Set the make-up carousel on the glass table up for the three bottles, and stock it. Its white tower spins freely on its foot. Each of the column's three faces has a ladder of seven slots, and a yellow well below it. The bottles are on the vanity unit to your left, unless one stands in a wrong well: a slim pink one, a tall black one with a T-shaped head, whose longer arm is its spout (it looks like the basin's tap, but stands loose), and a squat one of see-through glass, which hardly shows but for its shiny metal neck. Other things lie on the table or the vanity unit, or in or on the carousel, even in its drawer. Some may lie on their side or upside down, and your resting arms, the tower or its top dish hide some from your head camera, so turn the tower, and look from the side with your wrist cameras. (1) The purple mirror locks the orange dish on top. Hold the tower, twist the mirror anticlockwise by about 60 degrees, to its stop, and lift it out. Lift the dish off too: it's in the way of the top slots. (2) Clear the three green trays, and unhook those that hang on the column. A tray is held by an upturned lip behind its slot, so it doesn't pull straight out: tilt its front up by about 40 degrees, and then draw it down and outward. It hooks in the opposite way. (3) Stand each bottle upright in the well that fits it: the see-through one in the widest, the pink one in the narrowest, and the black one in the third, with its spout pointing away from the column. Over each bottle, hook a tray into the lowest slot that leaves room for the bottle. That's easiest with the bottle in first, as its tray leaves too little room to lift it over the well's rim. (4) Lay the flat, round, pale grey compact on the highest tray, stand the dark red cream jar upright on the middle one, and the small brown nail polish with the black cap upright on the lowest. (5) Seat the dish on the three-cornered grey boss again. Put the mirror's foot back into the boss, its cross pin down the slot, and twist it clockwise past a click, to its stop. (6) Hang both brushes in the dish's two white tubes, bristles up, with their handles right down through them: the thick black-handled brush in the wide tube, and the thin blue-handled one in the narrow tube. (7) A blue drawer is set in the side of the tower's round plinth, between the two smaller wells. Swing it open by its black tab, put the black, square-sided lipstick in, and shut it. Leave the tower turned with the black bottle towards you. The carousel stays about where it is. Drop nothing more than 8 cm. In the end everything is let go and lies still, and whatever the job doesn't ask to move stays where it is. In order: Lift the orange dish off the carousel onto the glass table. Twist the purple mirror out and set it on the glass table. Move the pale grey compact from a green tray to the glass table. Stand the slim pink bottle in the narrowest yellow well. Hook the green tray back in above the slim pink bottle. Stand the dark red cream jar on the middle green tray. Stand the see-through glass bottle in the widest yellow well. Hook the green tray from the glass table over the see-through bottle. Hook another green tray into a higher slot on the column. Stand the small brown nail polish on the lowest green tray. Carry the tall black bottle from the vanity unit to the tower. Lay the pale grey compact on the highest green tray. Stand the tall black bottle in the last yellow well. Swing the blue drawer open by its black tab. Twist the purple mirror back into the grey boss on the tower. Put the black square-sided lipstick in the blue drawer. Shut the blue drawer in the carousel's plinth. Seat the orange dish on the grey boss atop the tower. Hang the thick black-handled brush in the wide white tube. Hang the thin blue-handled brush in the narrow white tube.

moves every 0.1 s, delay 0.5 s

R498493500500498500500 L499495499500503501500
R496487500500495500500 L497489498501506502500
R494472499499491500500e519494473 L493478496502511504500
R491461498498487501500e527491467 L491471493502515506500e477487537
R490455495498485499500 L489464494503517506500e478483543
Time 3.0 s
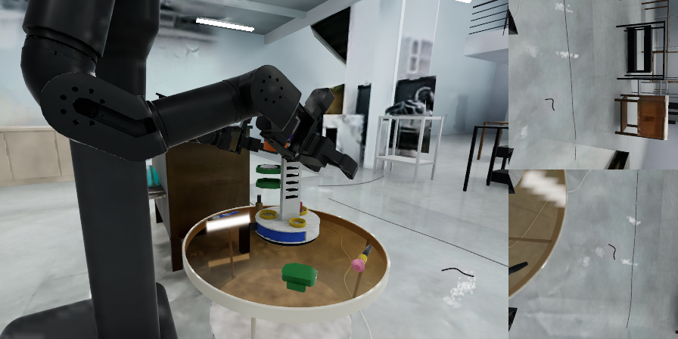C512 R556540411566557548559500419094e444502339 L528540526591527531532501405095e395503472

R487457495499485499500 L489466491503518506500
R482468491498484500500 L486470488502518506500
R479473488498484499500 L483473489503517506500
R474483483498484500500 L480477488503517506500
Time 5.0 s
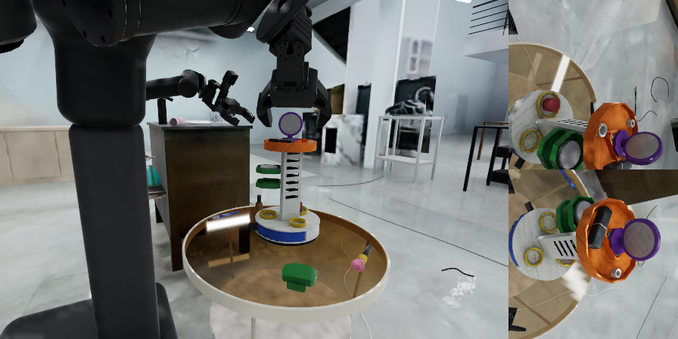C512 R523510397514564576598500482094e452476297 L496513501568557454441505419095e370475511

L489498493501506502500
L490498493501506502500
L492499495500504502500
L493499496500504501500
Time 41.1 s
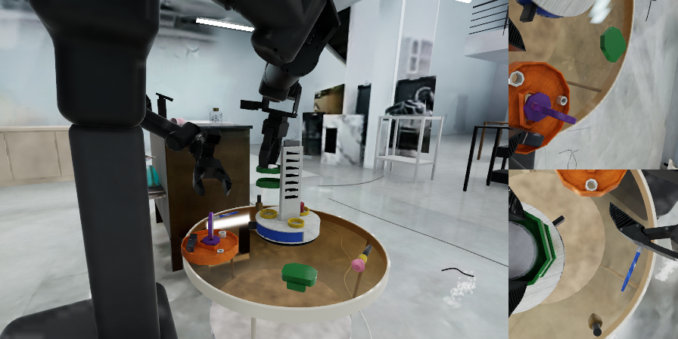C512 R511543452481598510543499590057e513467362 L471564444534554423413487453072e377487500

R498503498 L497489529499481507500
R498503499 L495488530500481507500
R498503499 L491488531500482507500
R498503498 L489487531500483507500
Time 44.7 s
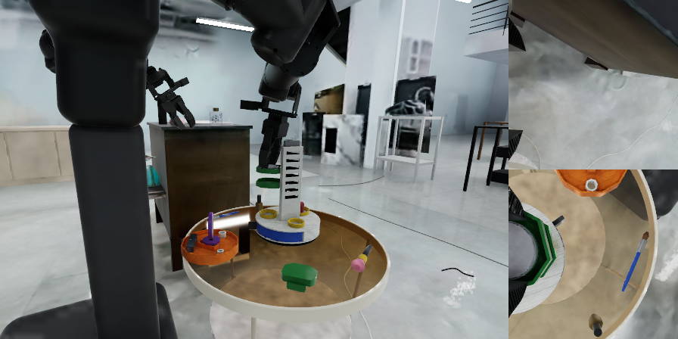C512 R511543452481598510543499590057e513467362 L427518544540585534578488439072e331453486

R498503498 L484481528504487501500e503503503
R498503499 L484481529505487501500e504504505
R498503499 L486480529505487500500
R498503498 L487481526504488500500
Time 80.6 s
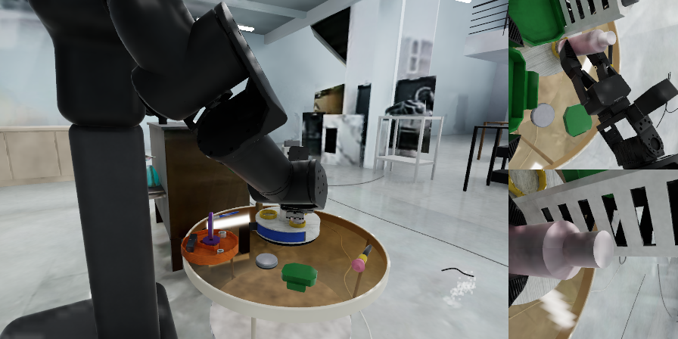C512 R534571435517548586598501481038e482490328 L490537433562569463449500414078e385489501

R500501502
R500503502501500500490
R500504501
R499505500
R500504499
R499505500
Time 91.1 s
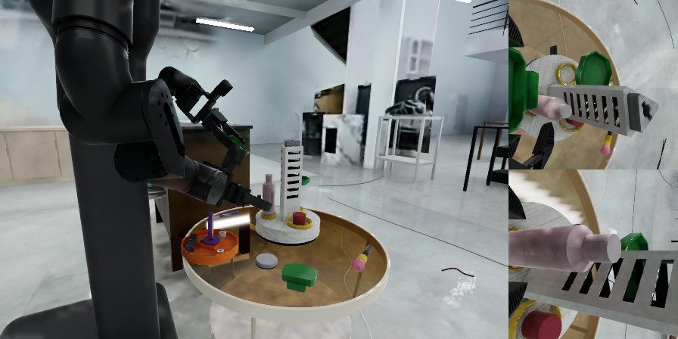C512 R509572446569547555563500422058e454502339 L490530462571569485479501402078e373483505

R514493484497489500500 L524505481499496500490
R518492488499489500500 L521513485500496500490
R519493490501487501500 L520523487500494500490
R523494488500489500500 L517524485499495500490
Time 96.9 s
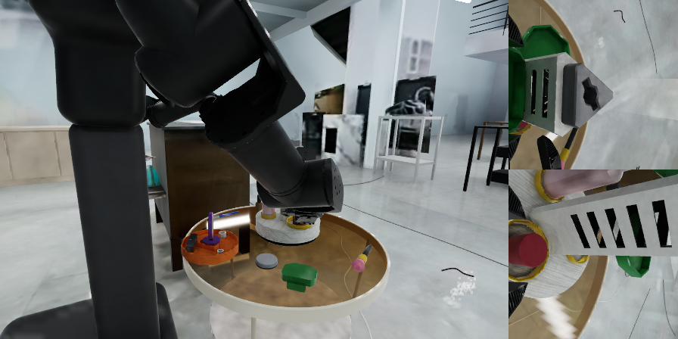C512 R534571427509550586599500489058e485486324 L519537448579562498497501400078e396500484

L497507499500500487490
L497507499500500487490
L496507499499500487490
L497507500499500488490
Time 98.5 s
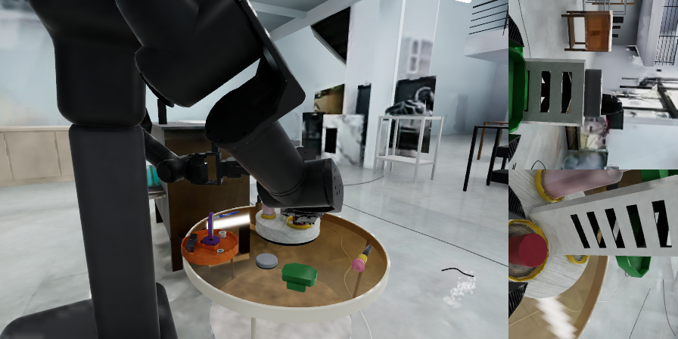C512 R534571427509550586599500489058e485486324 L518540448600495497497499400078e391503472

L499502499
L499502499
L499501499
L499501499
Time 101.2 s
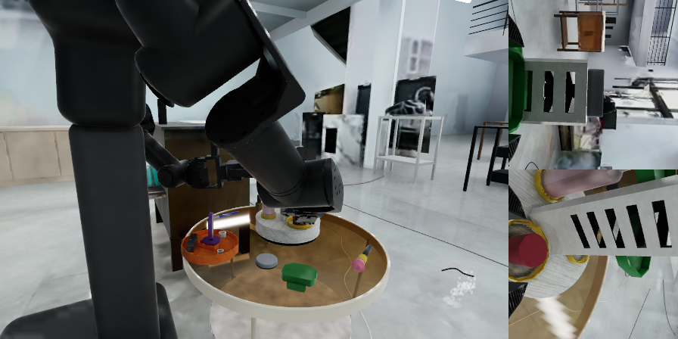C512 R534571427509550586599500489058e485487324 L518541448600492497497500400078e394504471

R501510515 L465505501
R502507508 L470505500
R501505505 L475501509501496502500
R500504503 L475496520501492502500
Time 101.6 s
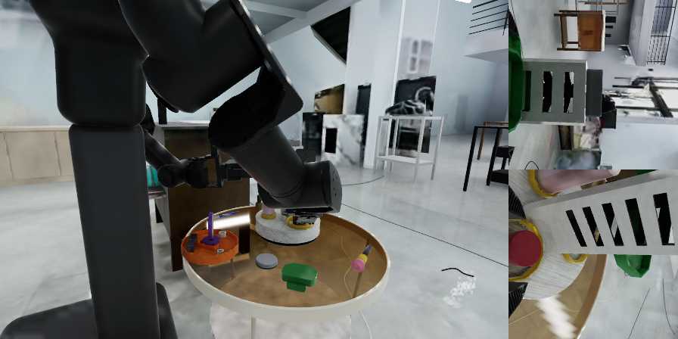C512 R535573431510550586599500489058e486488328 L517541448600492497497500400094e393503471

R500502502 L480498517501493502500
R499501501500500500466 L486496521502492502500
R499501500500500500466 L487492529502488503500
R499502500500500501474 L487492531502488503500
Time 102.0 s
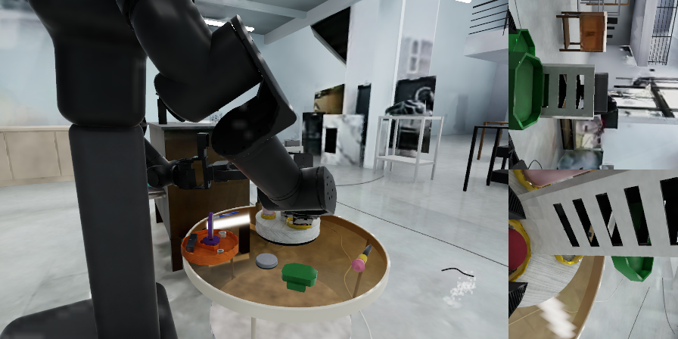C512 R536576437510550586599500488058e486491335 L507542450600492498498500400095e385502473

R499502500500500501487 L487492528502488502500
R499502500500500500487 L487492532503487503500
R499502500500500500487 L487493530503488503500
R498502500 L487491530502488503500
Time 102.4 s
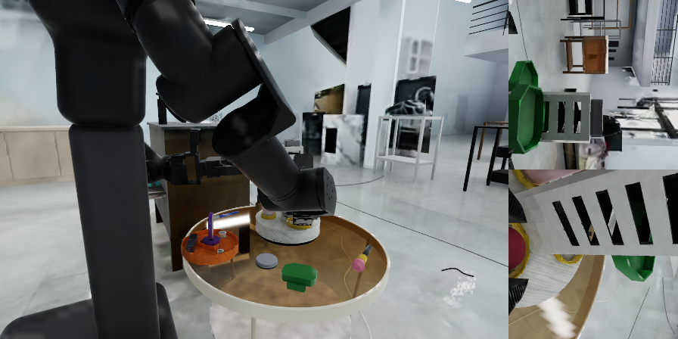C512 R536576438510550586599500488045e486491337 L500540459599495510511503401095e377500476

R498502500 L487492532502487503500
R498502500 L488492530502488502500
R499502499 L487492530503487503500
R499502500 L486492532503486503500
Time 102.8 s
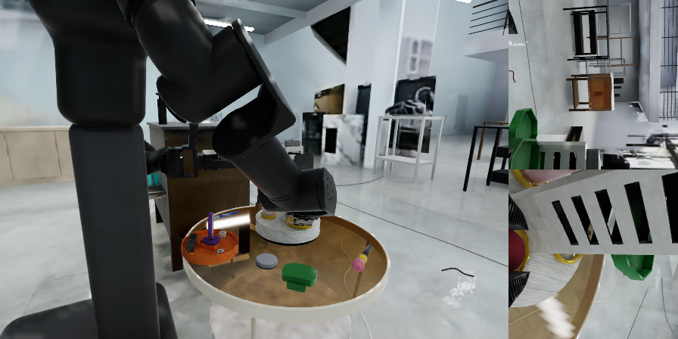C512 R536576438510549586599500488038e486491337 L495537471596498528529507404095e370497477

R499502500 L488491529502488503500
R499502500 L488492530502488503500
R498502499 L487491533502488503500
R498502499 L488492531502489503500
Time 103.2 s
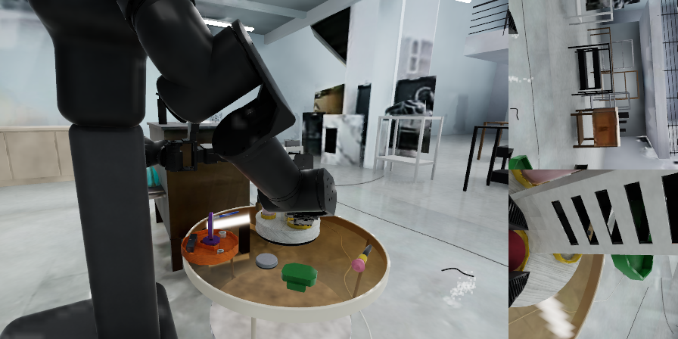C512 R536576438510549587599500488038e486492337 L490534484589501546545511411095e366495478

R498502499 L489491531501489503500
R498502499 L488491533500489503500
R498502499 L489490532500490503500
R499502499 L489491532499491503500
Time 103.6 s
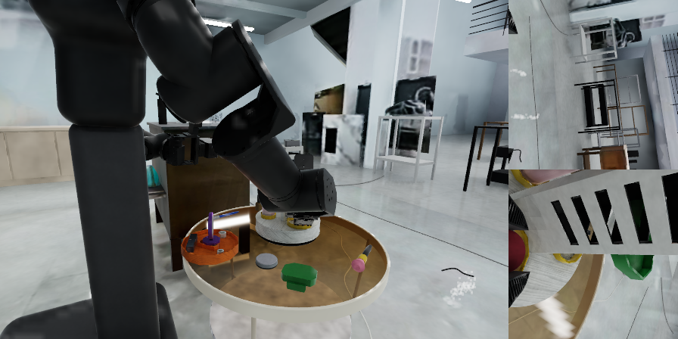C512 R536576438510549587599500488038e486492337 L485530497579502561560516422095e363493478

R499502499 L490490533498491503500
L490489533498492503500e495497501
L491488533497493502500e495496502
L490490534496493502500
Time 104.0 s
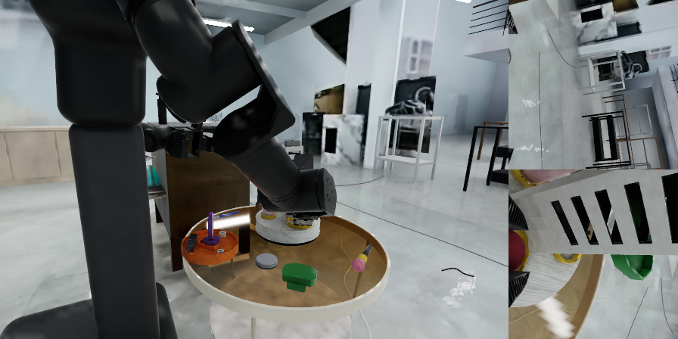C512 R536576438510549587599500488038e486492337 L481527510568505573571519432095e361492479

L491489533496494503500
L491488534495494503500
L491487535495495502500
L491487535495495502500
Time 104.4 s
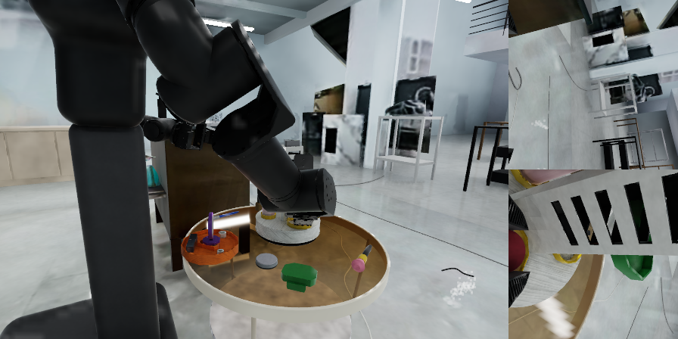C512 R536576438510549587599500488038e486492337 L477523523558510580578520441095e360491481

L490488534495497502500
L490488534496497501500
L489489534496497501500
L488490533496498501500
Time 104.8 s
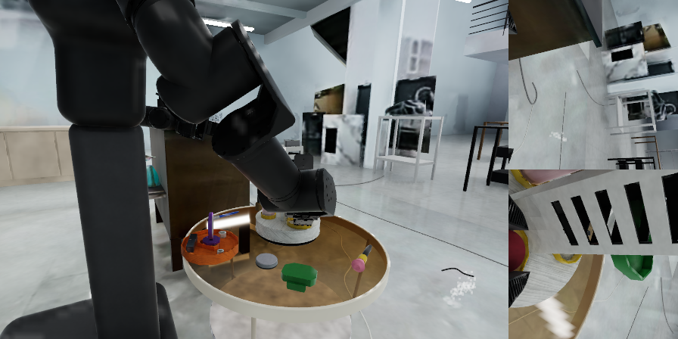C512 R536576438510549587599500488038e486492337 L473520536551519584582519446095e359488485

L486489534496499501500
L485490533496500501500
L484490533497500500500e490489504
L483492533497500500500e490490502
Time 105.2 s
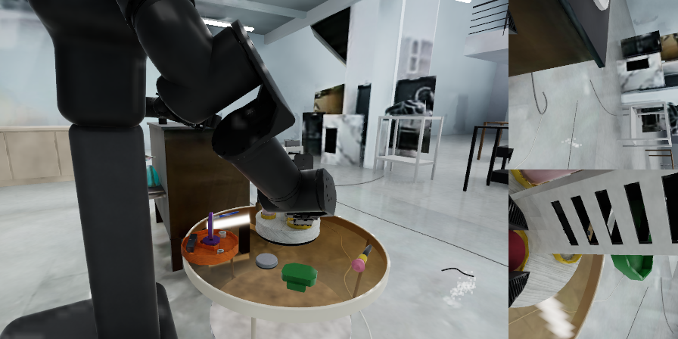C512 R536576438510549587599500488038e486492337 L470516550545527585585516449095e357484490

L481494533496500500500
L481493533497501499500
L480492533497502499500
L479493533497502499500
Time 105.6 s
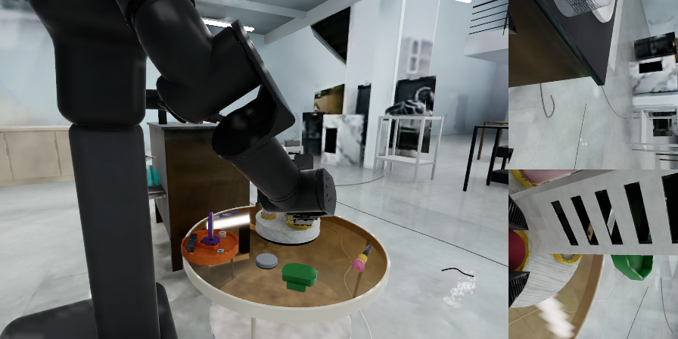C512 R536576438510549587599500488038e486492337 L465512563545533583585513449095e354479494

L479492533497502499500
L479494533497501500500
L481494531498501500500
L487496520
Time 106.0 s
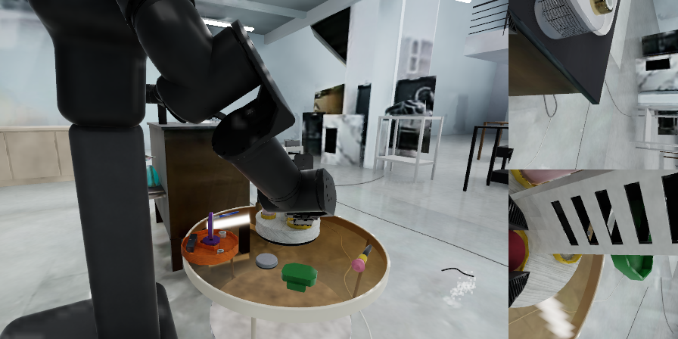C512 R536576438510549587599500488038e486492337 L458509575547537580584508447095e350475495

L489498515498501500500
L491498514
L490496516499501500500e500499501
L492498512e501500500
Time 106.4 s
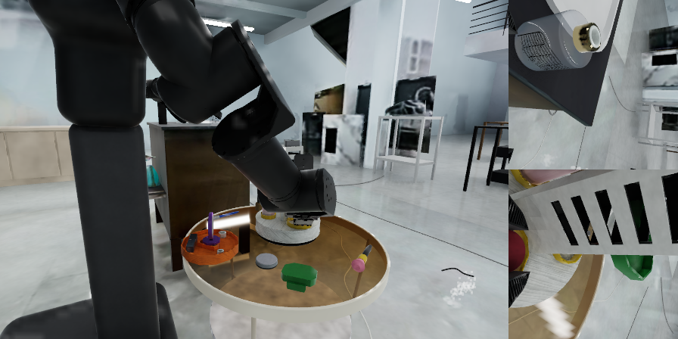C512 R536576438510549587599500488038e486492337 L451507588550539577583504444095e347470497

L493497511499500499500
L495498508
L496498507
L497498506499501500500
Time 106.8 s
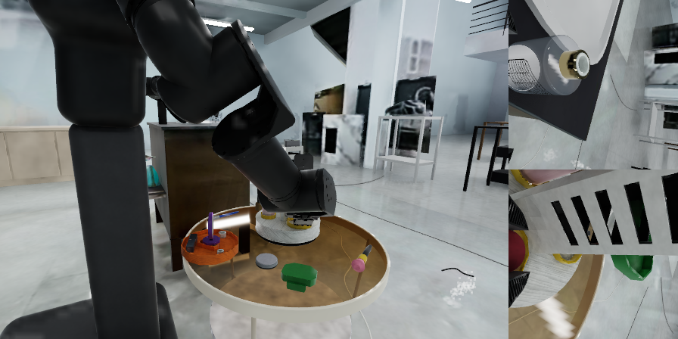C512 R536576438510549587599500488038e486492337 L447505594552541575582502443095e347468498

L497498507
L497498507
L498499504
hold
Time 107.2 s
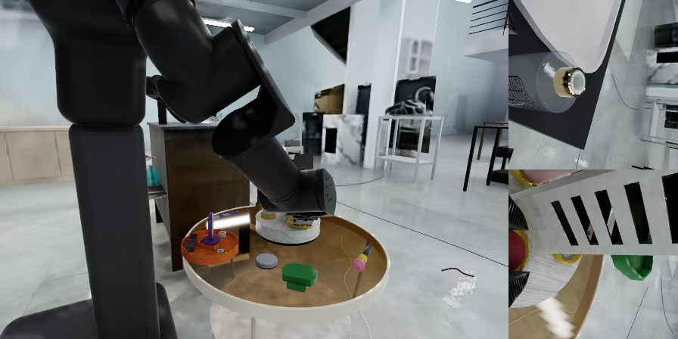C512 R536576438510549587599500488038e486492337 L444505598552542575582501442095e347468498

hold
hold
hold
hold
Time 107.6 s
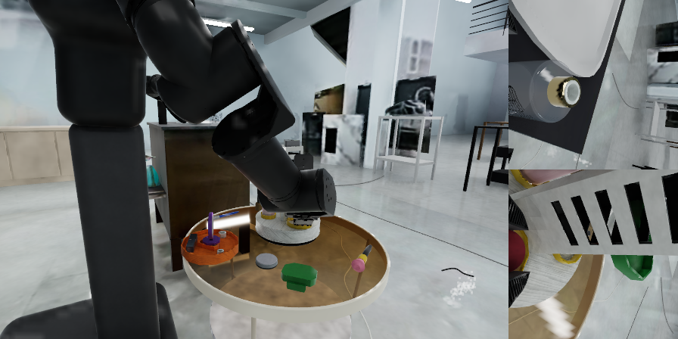C512 R536576438510549587599500488038e486492337 L443504600552542574581500442095e347467499

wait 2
R499496500 L503502503
R499491500 L505504507
R506487488 L512507514
R515484477 L516508520
R520488468 L515507518
R521490466 L511506514
R519494469 L508505510
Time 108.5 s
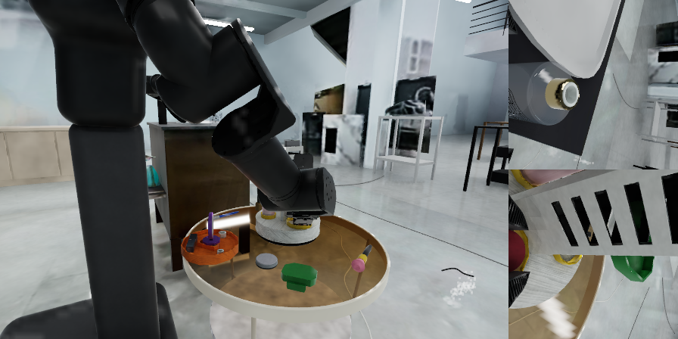C512 R535576438510550586599501488038e486491336 L443505601552542574581501442095e348467500

R503482486499501500490 L505503506
R489471498499502501490 L503501503
R483465505 L503500502
R481465507501500500490 L502499501500501499460
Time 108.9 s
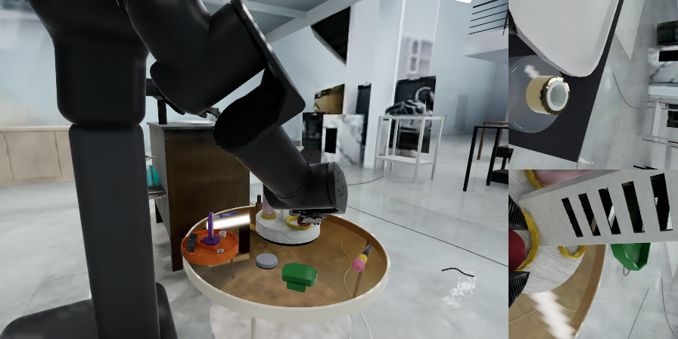C512 R539572428509550586599501489038e487488329 L448508608553543574581500442095e353467506

R481465506500501500490 L502499501500501499460
R480463506500500500490 L500499501500500500460
R480463506500500501490e496484480 L500499501500500500474
R481463506e496484482 L501499500500500500487
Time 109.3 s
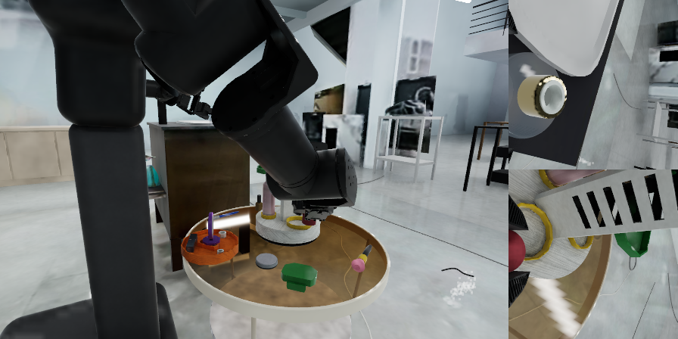C512 R539567422510552585599502486038e487482319 L450509610552543574581500442095e356467507

R481462507501501501490 L501499500501500500487
R481464505 L501499500501500500487
R481463506500501500490
R480464505
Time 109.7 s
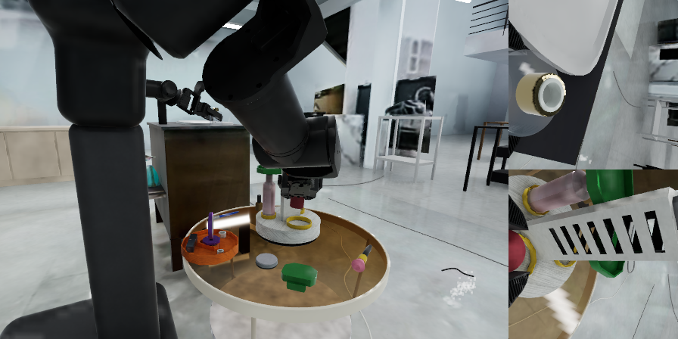C512 R531556423511553584599503485038e487476311 L450509610553543573581500441065e356467508

R479464509500501500490
R479467511
R482470512501501499490
R483476518502502496490
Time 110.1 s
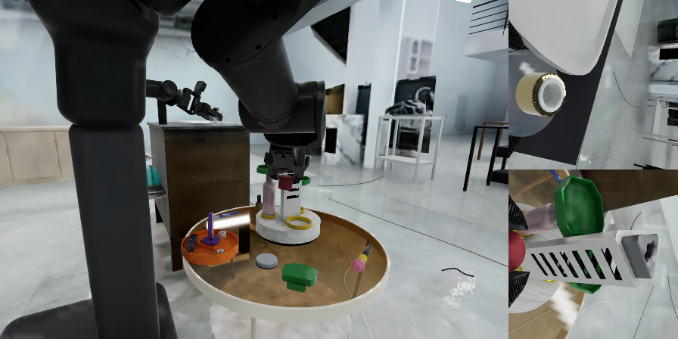C512 R522543424511555583598506483038e486469303 L450509610553543573581500441065e356467508

R481479524502504494490
R482484522502502497490
R486489526503503496490
R490495531503505492490e488536522
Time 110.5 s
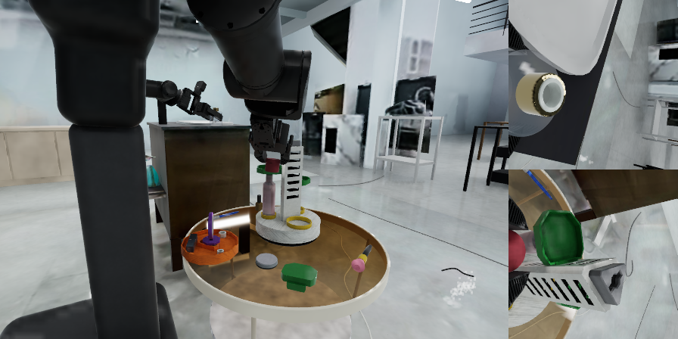C512 R513531427512557582598507481038e487464301 L450509610553542573581500441065e356467508

R483495533504504494490e486536525
R487498532504507495490
R492501535503510493490
R493501524502506496490
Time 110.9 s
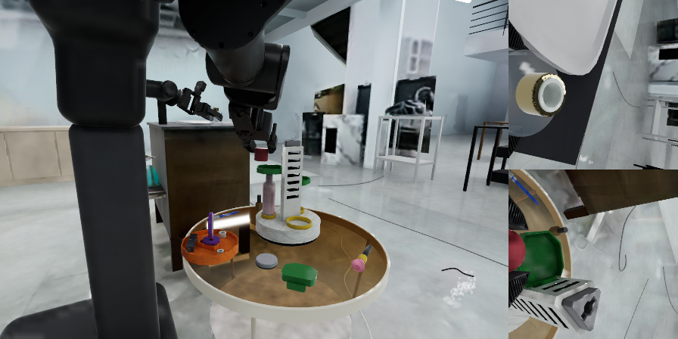C512 R507526433518555581597502477038e486467302 L450509610553542573581500441065e356467508

R500500516503508499490
R512501513503513498490
R514503510503516502490
R518503503502517504490
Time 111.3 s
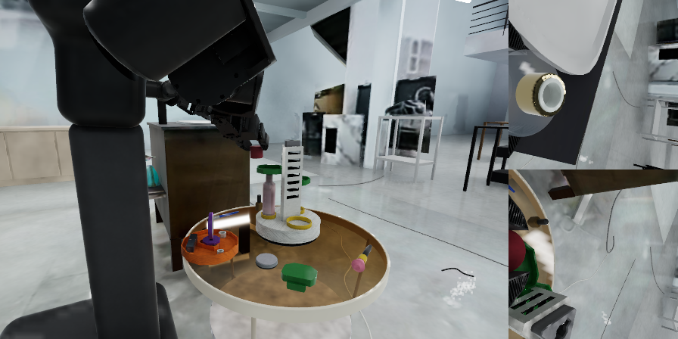C512 R503526446533550580594492466038e481482313 L450509610553542573581500441065e356467508

R516500500502512503490
R514499499502509502490
R515499498501509502490
R514498499502508502490
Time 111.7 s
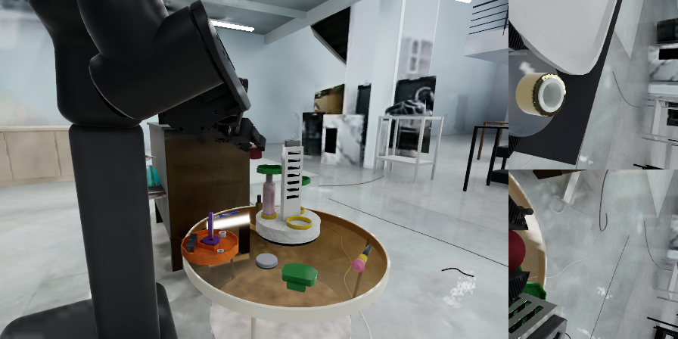C512 R503528453546547576588491453038e475491322 L450509610553542573581500441065e356467508

R512498499502507501490
R511499498501507501490e489506507
R507498500501504501490e492504506
R509498499501505501490
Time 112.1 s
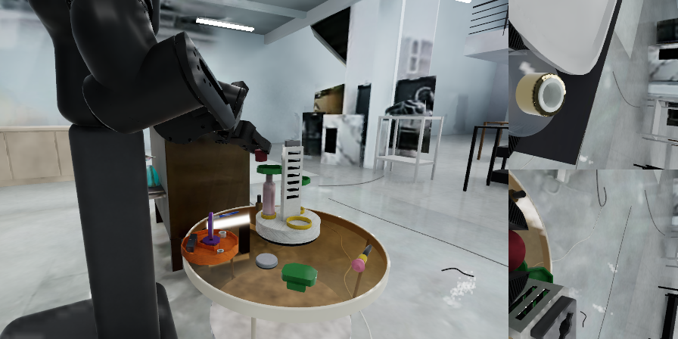C512 R508530452555548568579496439038e469496327 L450509610553542573581500441065e356467508

R511498499501506501490
R509498499501505501490
R507497499501503500490
R505497500
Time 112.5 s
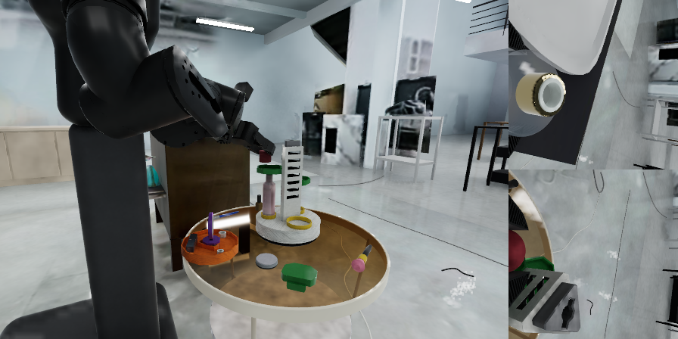C512 R512530452560549564574498432038e466498330 L450509610553542573581500441065e356467508

R504496500
R504496500
R504496500
R503496500
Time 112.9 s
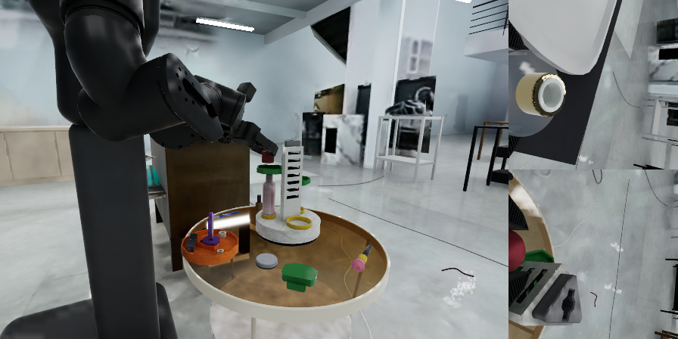C512 R514531452562550560570500428038e464499332 L450509610553542573581500441065e356467508

R503496500
R504496500
R504496500
R504496500
R504496500
R504496500
R502497500
R502497500
R501498500
R501498500
R501498500
R501498500
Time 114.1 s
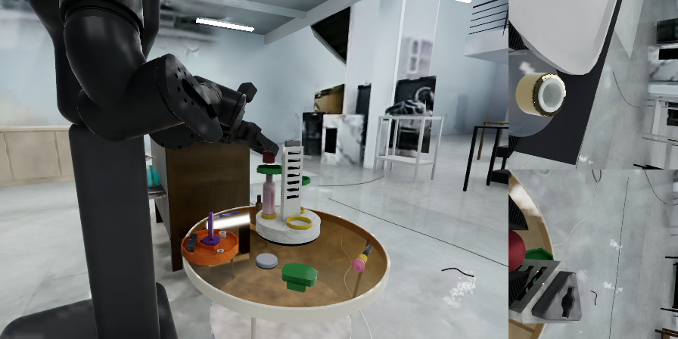C512 R514531452563549560569500427038e464499332 L450509610553542573581500441065e356467508

R501498500
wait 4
R500501500
R500502500
R500506499
R500509498499501500490
R499508498
R498508499
R498508500
R497509500
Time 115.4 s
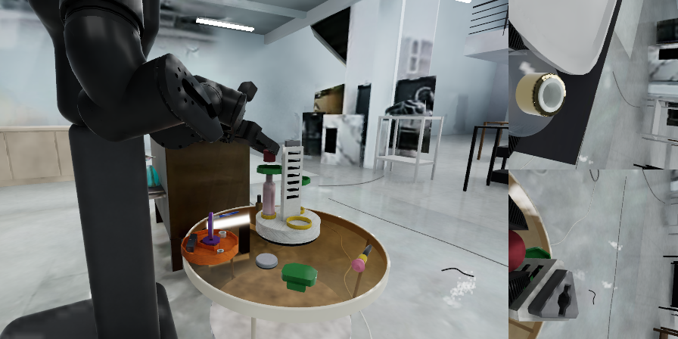C512 R515530452564549560568500427038e464499332 L450509610553542573581500441065e356467508

R497509500
R497509501
R497509501
R497509501
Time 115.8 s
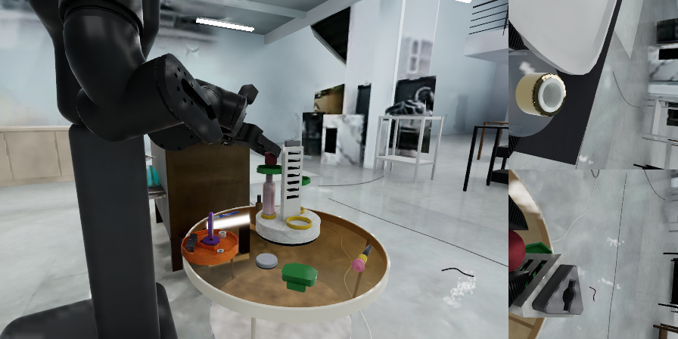C512 R516532451565549559568500426038e464499332 L450509610553542573581500441065e356467508

R497509501
R497508501
R496506501
R497505501
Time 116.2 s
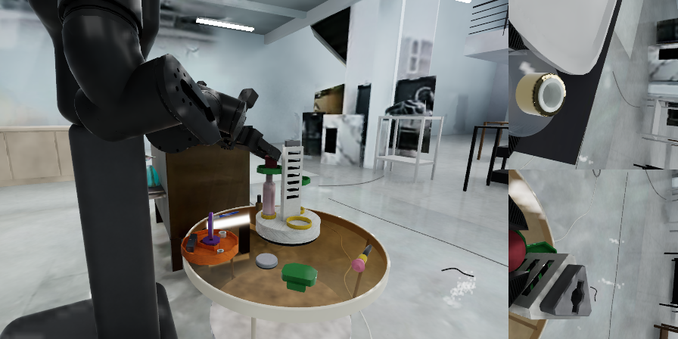C512 R516535451565549559568499426038e463499332 L450509610553542573581500441065e356467508

R497504501
R497504500
R497504500
R497503500
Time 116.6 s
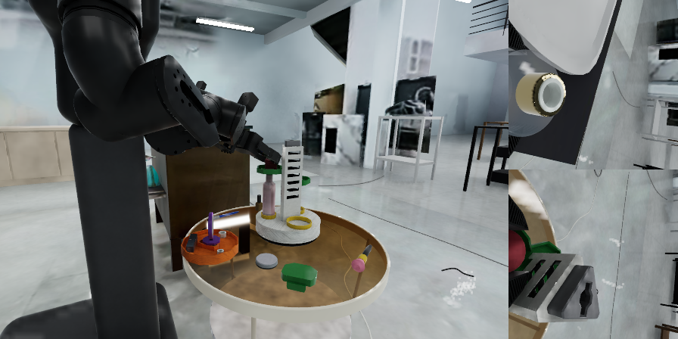C512 R516537451565549559568499426038e463499332 L450509610553542573581500441065e356467508

R497503500
R497503500
R497503500
R497503500
R497503500
R497503500
R497503500
R498503500
R500500500
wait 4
R501500500500500499522 L500496500
R501500500500500499522 L500491500
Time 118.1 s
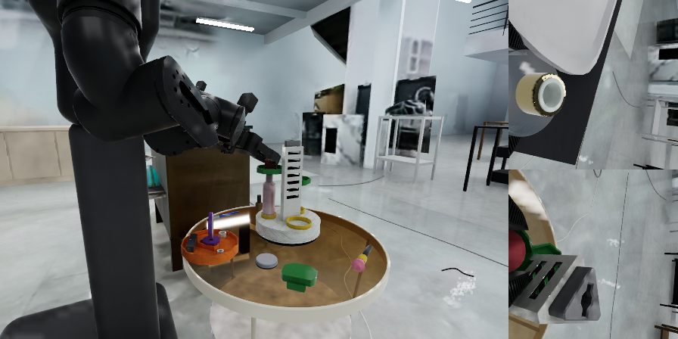C512 R516537451564549559568500426038e463499332 L450509610553542573581500441065e356467508

R498497497500500500518 L501483496
R496493495501501500507 L502476492500502501490
R490487489 L508475482500507502490
R486483484 L511479475500509502490
